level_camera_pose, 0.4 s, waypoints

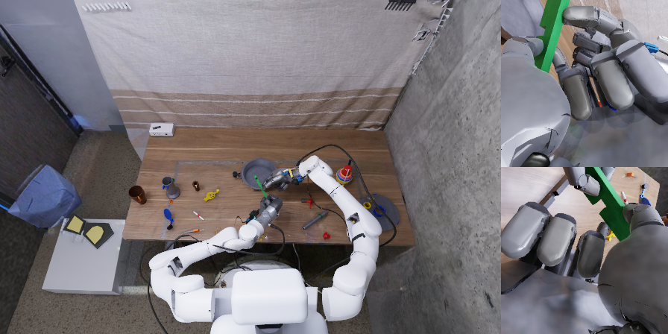R 44 1220 654, -73 33 -60, 3 -86 -50, 25, tips -48 -148 231, -47 -180 232, -22 -142 136, 2 -144 130, 17 -149 127. L 56 1243 618, -36 27 89, 88 -20 42, 8, tips -67 161 210, -66 177 212, -40 150 120, -16 154 117, 1 158 112. Camera 1402, -1 84 54, 100 2 0
R511805413427533440503414450025t500500500i500500500m500500500r500500500l500500500 L514811405464527589588480542008t500500500i500500500m500500500r500500500l500500500

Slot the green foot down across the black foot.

R511805414427533440503414450048 L514811405463527589588480543000
